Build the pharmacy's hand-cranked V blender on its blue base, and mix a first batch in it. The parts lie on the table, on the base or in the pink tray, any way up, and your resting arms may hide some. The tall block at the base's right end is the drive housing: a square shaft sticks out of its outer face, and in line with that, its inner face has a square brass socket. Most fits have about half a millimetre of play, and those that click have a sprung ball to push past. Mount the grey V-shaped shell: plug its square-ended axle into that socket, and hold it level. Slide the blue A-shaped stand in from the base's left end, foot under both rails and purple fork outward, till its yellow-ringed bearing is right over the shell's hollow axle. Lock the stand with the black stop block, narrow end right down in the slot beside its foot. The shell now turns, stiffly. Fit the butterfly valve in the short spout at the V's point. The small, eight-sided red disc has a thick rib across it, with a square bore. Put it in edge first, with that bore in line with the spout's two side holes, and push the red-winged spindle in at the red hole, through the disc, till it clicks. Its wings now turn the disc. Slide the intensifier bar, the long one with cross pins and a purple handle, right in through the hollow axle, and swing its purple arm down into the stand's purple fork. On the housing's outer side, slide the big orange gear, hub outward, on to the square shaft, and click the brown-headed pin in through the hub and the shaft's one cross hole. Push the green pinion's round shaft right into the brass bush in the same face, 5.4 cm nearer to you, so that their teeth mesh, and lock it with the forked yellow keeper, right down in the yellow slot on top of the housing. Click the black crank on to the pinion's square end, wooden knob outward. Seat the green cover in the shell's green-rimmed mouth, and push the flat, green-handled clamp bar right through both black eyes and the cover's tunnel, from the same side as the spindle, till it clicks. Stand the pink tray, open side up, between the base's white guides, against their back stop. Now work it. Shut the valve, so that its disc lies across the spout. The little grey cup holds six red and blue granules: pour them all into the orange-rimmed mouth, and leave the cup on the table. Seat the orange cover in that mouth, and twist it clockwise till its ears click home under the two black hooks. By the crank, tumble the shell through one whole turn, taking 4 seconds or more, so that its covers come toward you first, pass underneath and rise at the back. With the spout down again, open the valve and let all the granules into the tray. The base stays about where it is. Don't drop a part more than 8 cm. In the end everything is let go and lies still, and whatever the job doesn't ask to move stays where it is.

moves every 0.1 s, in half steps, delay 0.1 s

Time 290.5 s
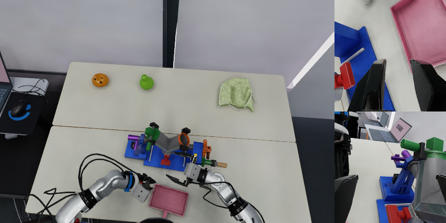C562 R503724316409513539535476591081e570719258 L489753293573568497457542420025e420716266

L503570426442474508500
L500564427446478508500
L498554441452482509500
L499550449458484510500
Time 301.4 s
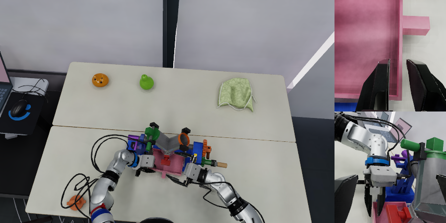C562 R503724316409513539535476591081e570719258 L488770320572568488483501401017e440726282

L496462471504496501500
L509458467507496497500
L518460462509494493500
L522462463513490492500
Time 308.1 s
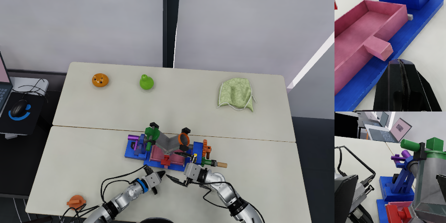C562 R503724316409513539535476591081e570719258 L498771316574534558551528419000e433742259

L500450443514462472500
L501438462521450467500
L502434484524440459500
L505432497527434455500
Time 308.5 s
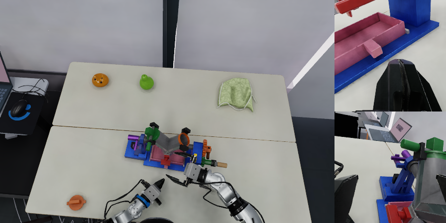C562 R503724316409513539535476591081e570719258 L498762309558515580577521440000e435746248

L504444515524438457540
L503458523522444463540
L504478531516458474540
L509488536511470481529
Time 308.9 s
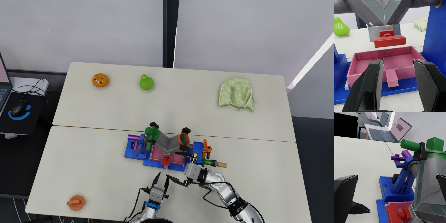C562 R503724316409513539535476591081e570719258 L498753314526492596597505475043e448752244

L507500535507484491516
L508506529503492494506
L508508513
L510506501
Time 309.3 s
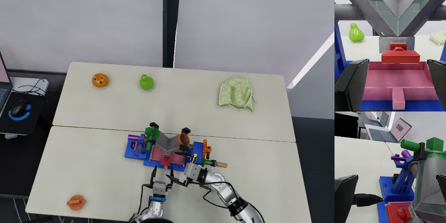C562 R503724316409513539535476591081e570719258 L498752321516487598599502484058e454753248

L509504493
L511500492
L511500492
L513500492
L511500492
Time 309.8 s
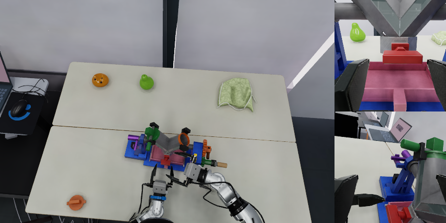C562 R503724316409513539535476591081e570719258 L498752321516487598599502484058e455753248

L509502493
L505502497
hold
hold
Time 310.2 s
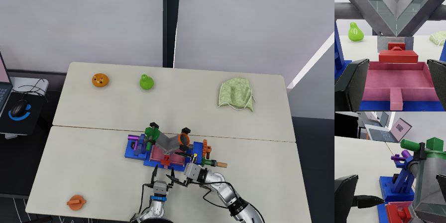C562 R503724316409513539535476591081e570719258 L499752321516488598599501484058e455753249

hold
L504500517
L507498535
L508496544
L502498543
L499498532
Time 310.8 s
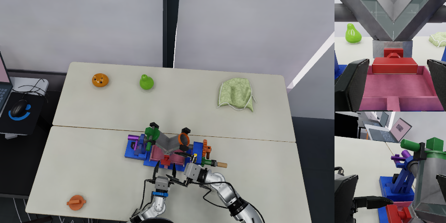C562 R503724316409513539535476591081e570719258 L501752327517488598599501483058e457753252

L500498526
L498496516
L499496510
L497496506502500500460
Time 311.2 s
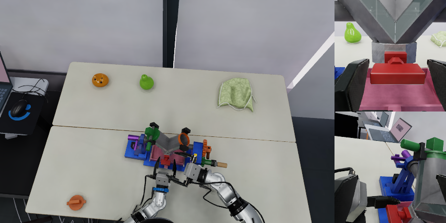C562 R503724316409513539535476591081e570719258 L501752329517489598599501483052e458752254

L497496504502500500460
L499494504502500500460
L502494502502502500462
L502494502502502500462
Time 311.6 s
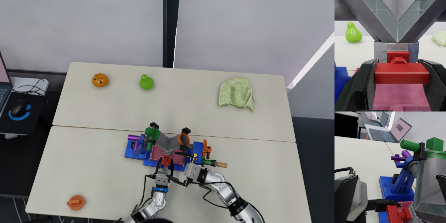C562 R503724316409513539535476591081e570719258 L500752329516488598599502484040e458752254

L502494502502502500462
L500494502
L500494502
L502496502
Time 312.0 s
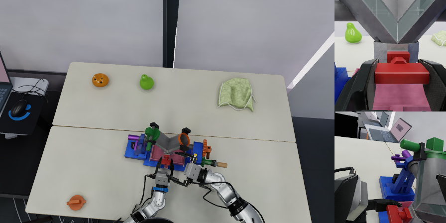C562 R503724316409513539535476591081e570719258 L500752329517489598599502483040e458752255

L502496502
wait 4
L500498500504502517490
L500500500507504535490
L502500500509506552490
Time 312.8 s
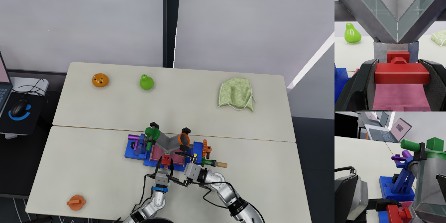C562 R503724316409513539535476591081e570719258 L500752329520489597598509481040e457752255

L502500500510506556490
L502500500510506556490
L502500500510506554490
L500500500510506554490
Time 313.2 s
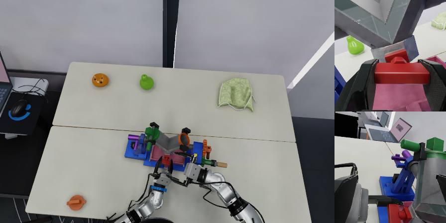C562 R503724316409513539535476591081e570719258 L501753329527491596589540479040e452751257

L500500500510508554490
L500500500508506554490
L500500500508506554490
L500500500510506554490
